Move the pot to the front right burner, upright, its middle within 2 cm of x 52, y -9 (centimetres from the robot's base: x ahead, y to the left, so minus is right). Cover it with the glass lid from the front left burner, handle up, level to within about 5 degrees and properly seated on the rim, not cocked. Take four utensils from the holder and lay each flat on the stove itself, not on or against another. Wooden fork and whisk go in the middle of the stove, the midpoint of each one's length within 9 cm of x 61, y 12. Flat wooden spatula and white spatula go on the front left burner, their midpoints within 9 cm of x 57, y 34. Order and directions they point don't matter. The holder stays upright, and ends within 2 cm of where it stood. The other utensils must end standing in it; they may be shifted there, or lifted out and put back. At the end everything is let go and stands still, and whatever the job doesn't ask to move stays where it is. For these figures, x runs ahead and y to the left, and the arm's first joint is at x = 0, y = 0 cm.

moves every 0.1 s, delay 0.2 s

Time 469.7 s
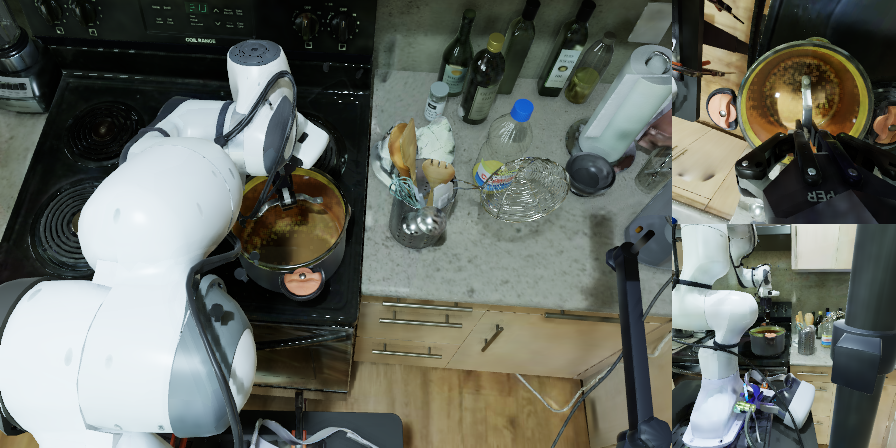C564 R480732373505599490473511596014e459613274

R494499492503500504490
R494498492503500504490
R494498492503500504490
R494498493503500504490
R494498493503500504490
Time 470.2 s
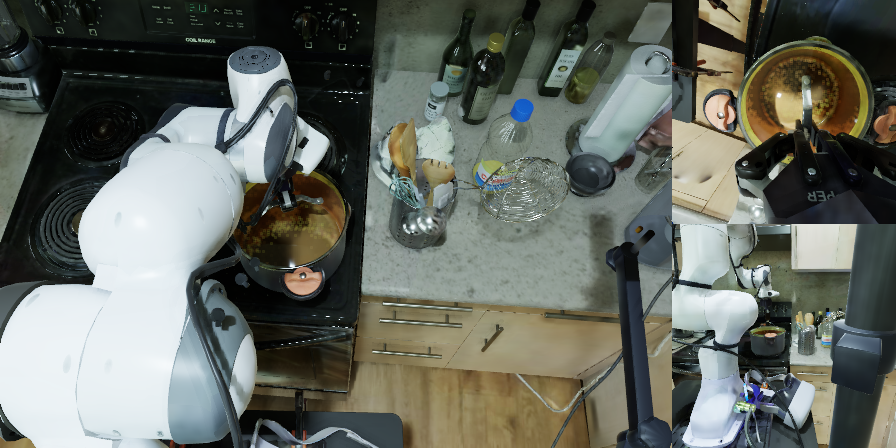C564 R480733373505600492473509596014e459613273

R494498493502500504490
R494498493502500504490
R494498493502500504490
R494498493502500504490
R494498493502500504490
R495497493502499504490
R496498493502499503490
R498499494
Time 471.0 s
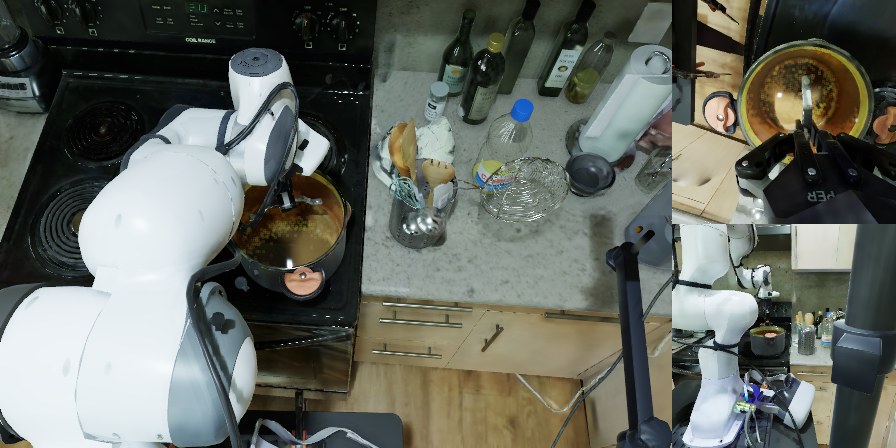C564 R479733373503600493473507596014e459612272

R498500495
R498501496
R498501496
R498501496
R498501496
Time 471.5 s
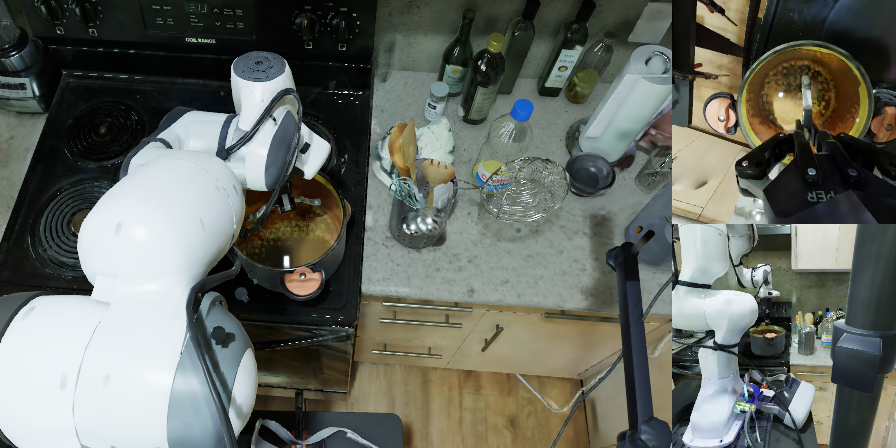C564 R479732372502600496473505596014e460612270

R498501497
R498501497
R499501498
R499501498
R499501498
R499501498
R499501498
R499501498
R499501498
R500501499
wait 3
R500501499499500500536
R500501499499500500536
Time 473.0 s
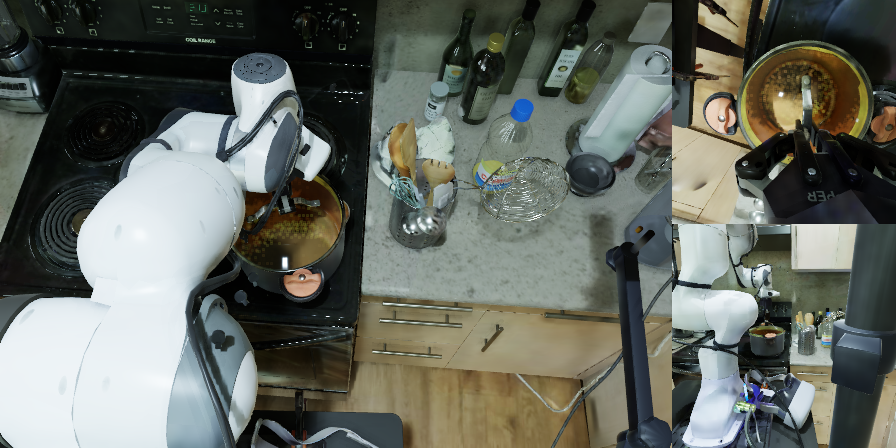C564 R478732372501600495472505596014e460611270

R500501499499500500535
R500502499499500500527
R500503499499500500518
R501503500499500500509
R501503500
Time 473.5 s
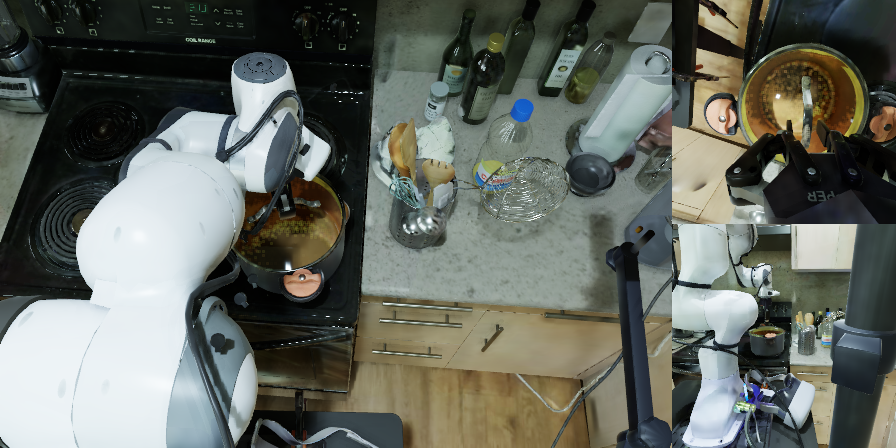C564 R478732372500600496473504596045e460611269

R501503500
R501503500
R501503500
R501503500
R501503500
R501502501
R501502501
R501486502
R501470503
R505455505500498498500
R510444507502496497500
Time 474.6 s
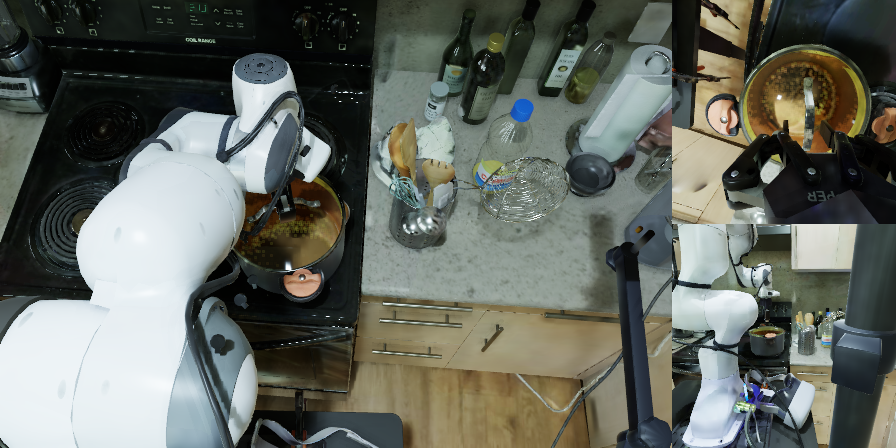C564 R478731371500600495473505596050e460611268

R529450508504489494505
R546461507506483491505
R563474506508476489510
R573483506510473487505
R578488508512470486509
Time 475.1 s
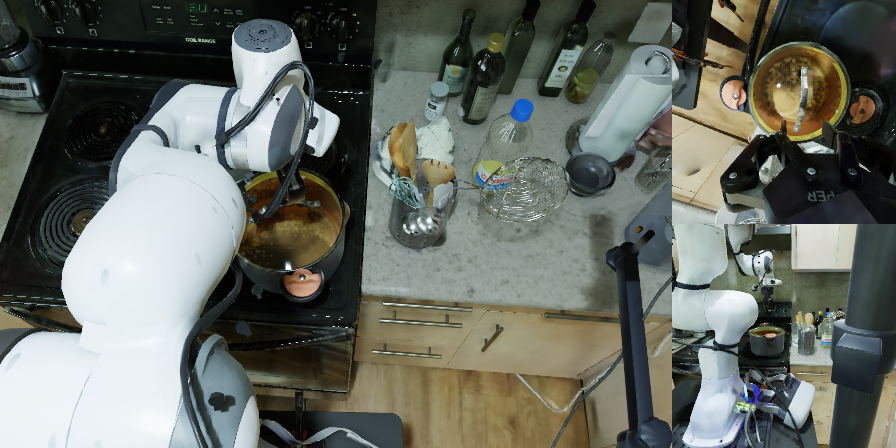C564 R484715372502600500462501593056e461609261

R577491507512469486505
R575491506512468486510
R574489507512468486506
R571489507512469486510
R568489507512470487505
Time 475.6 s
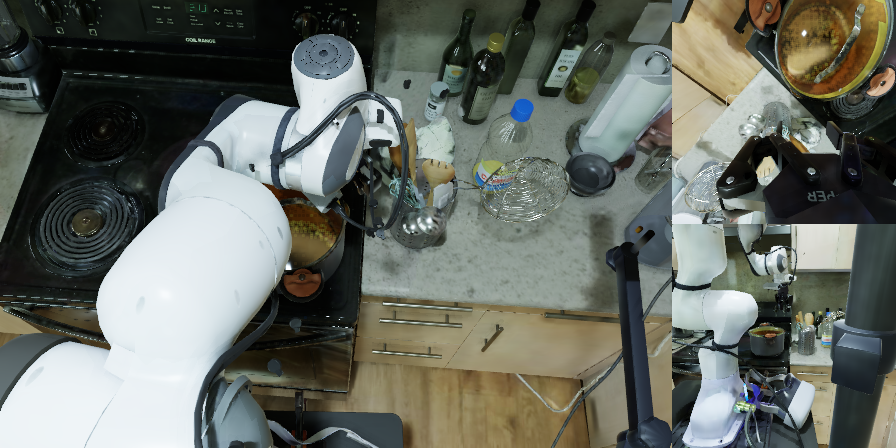C564 R511710375512598517431496572068e465608257

R563490509512471488508
R561491510512473488500
R554500514510477489506
R549510517507481490500
R536521522504488492500
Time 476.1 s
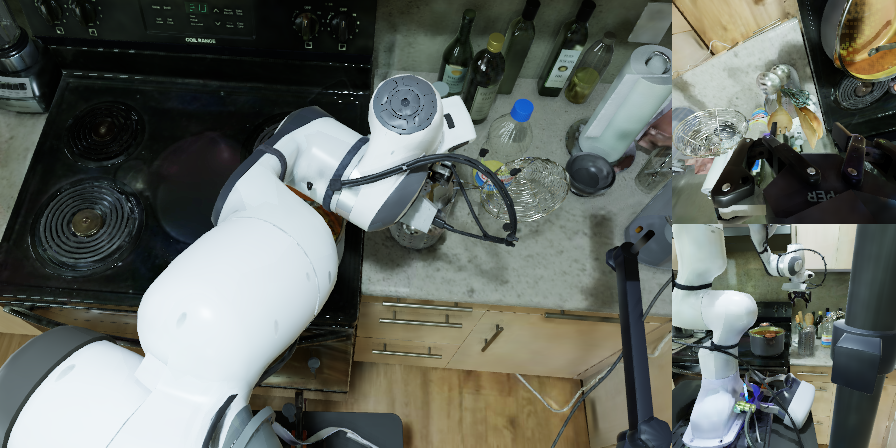C564 R534705376513592537409496542080e468609257

R528527526502494493500
R521526526501497494500
R517522524500499495500
R514514520500499495500
R514506516500500496500
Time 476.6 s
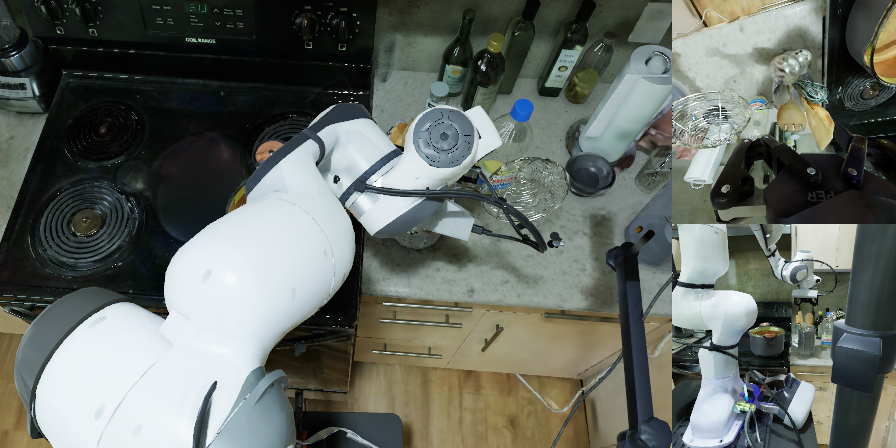C564 R543712379512589543405498530082e469611264

R513502513501500496500
R512500511501500497500
R511500510501500497500
R510500510501500497500
R510501510501501497500
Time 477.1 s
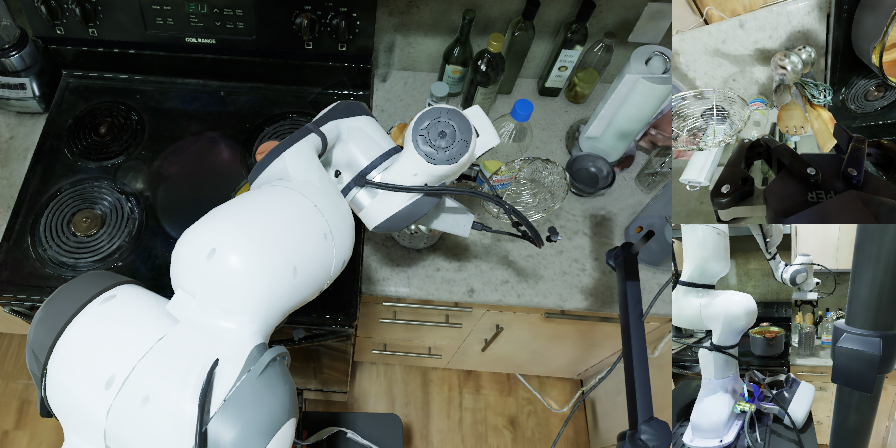C564 R543714381513590543404500529082e469612268

R509501510501501497500
R510501510501501497500
R510501510501501497500
R510501510501501497500
R510501510501501497500
R510501510501501497500
R508501508
R506502506
R504501504
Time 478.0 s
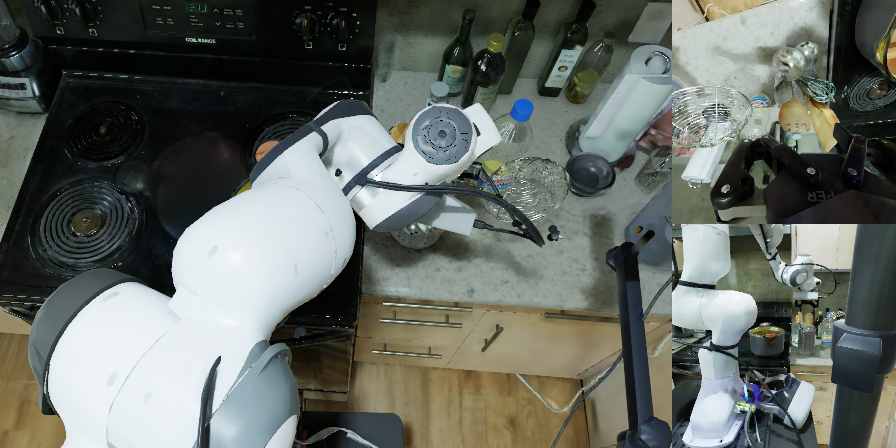C564 R545714382514589543404501529082e469612269

R502500502
R501499502
hold
hold
R503506504
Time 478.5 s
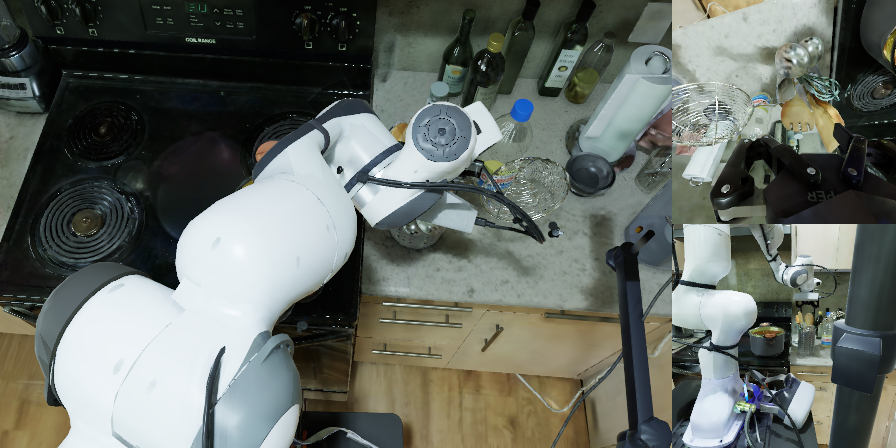C564 R546715383515589543404502529082e470613271

R505513507
R507521511500501500500
R509527514
R510529516499501499500
R510529517
R509523515
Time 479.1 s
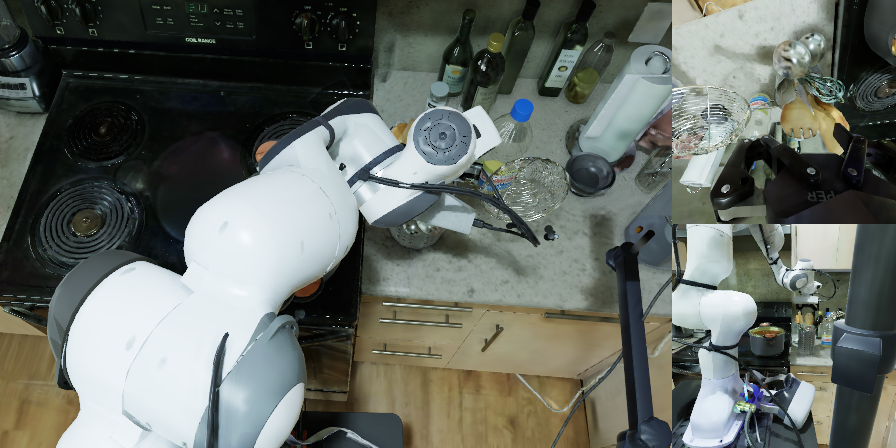C564 R547720385515589544405501531082e471615276

R508518512
R507511509
R505506507
R504501505501500499460
R502499503501500499460
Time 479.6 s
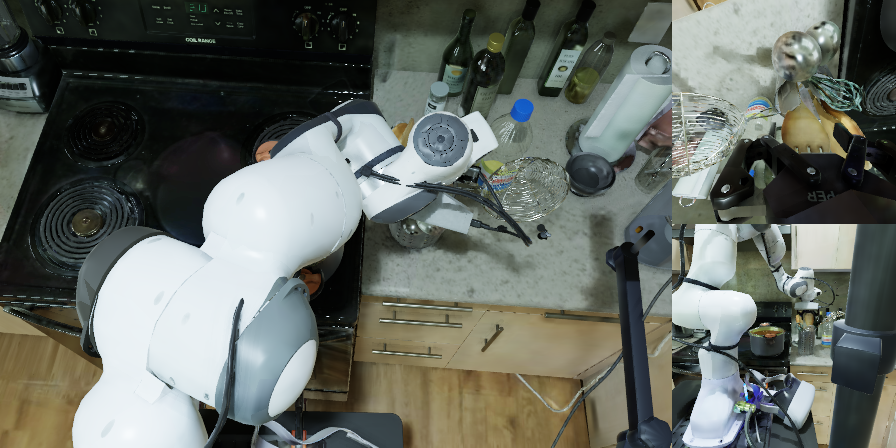C564 R549729389516589542405501532082e472620283

R501498502501500499460
R500498501500500499460
R500498501500499500460
R500498501500499500460
R500498501500499500460
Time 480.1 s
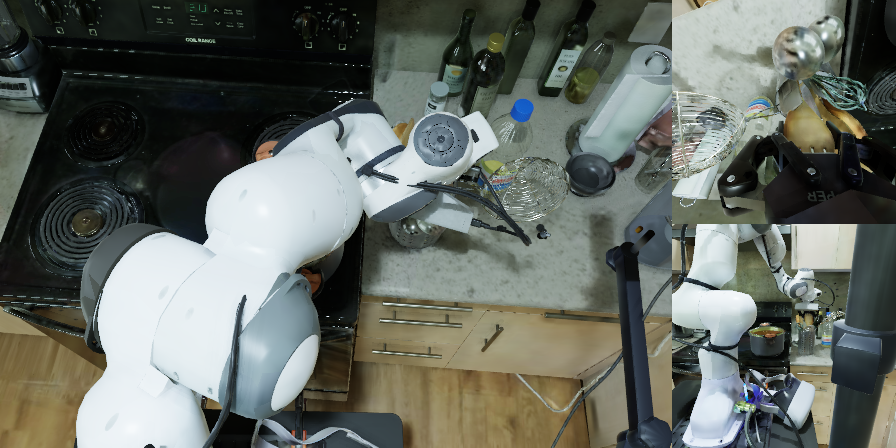C564 R550729390516589543405502532062e473620284

R500498501
R500498501
R500498501
R500498501
R500488500
R499478499
R498462498
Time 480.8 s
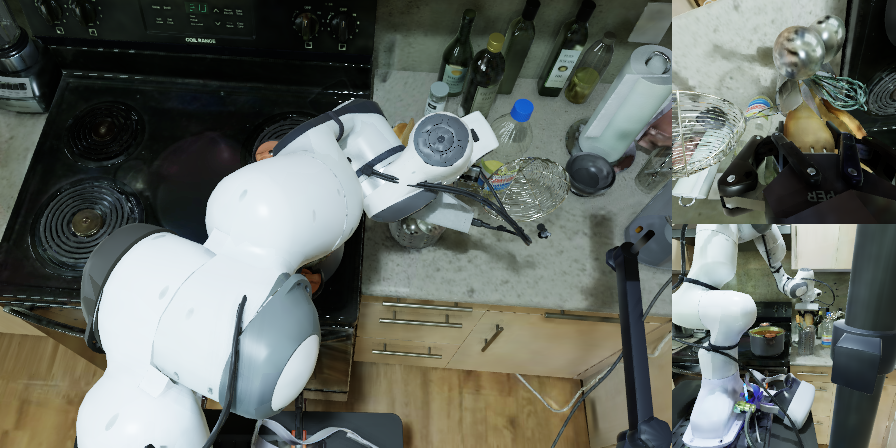C564 R550729390516589543405502532062e473620284

R497450495
R494437492
R491431491
R490429489
R489431488
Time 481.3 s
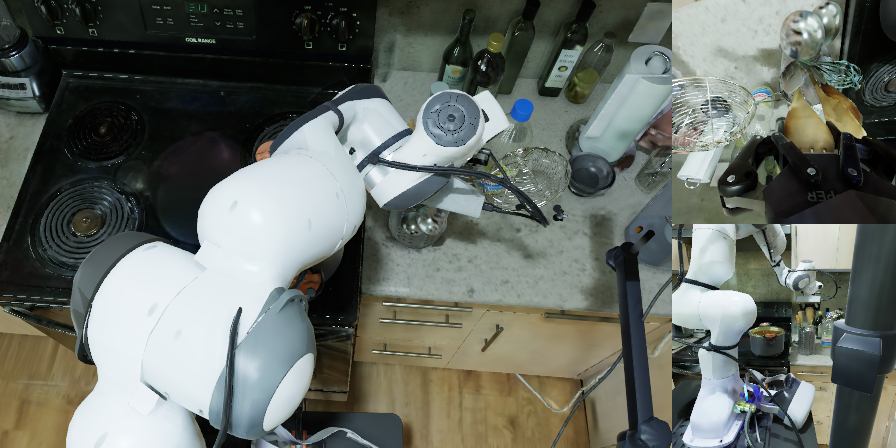C564 R551716392516588544405503530062e472618280

R490434487499503501490
R491436487498503501490
R491438487498503501490
R492438488498503501490
R493439488497503501490
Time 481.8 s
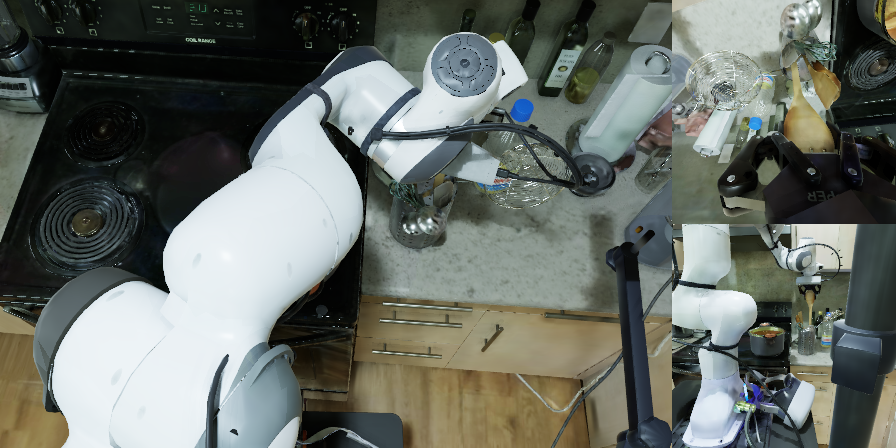C564 R550690391516588545405502530062e470612268

R494439487497503501490
R495459489497503501490
R497478490497503500490
R498495491497503500490
R499504492496503500490
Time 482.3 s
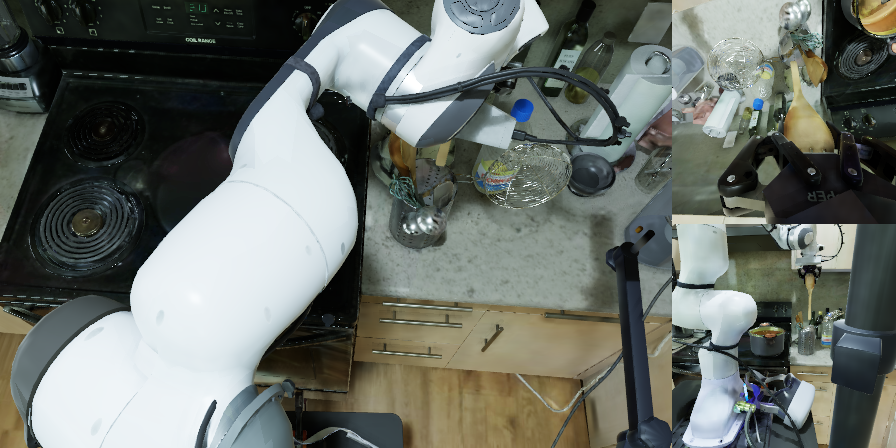C564 R548668390515587546404501529062e469610262

R499505492496503500490
R499505492497503500490
R499505493497503500490
R499504493497503500490
R499504493497503500490
R499504493497503500490
R499504493497503500490
R499504493497503500490
R499504494497503500490
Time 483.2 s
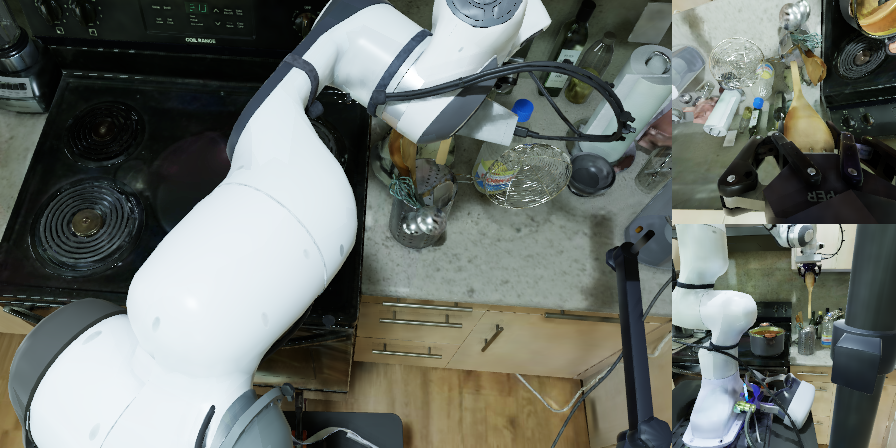C564 R548667389515588546404501529062e469610261

R499503495
R499501497
R499501497
R499500498
R499500498
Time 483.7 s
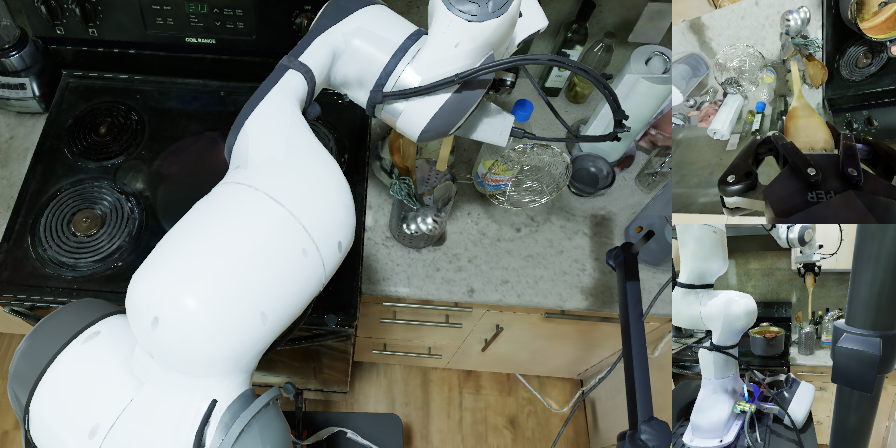C564 R548668388517589543405502532062e469610261

R499500498
R499500498
R499500498
R499500498
R499500498
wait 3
R478500491496497502490
R457500482491495503490
R435500474486492505490
R421498470484490505490
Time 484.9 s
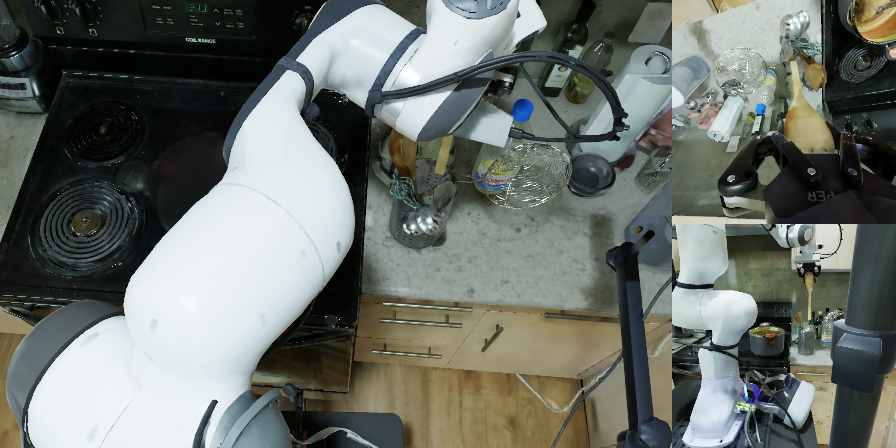C564 R546668386516590540405503531062e468610260

R415498467483489506490
R414500466483489505490
R415504468484490505490
R415508472485491504490
R415513478487492503490
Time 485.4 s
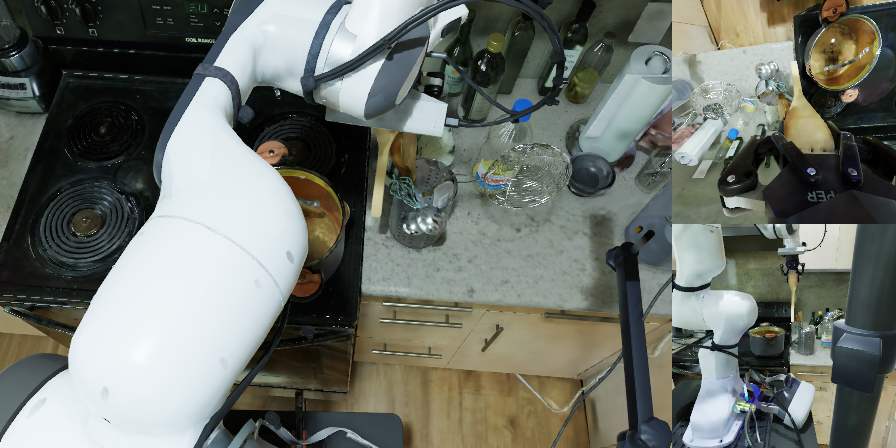C564 R517667375506598520402502519062e465608252

R415517483488492502490
R416522489490493502490
R416526493492494501490
R416529496493494501490
R416530497493495501490
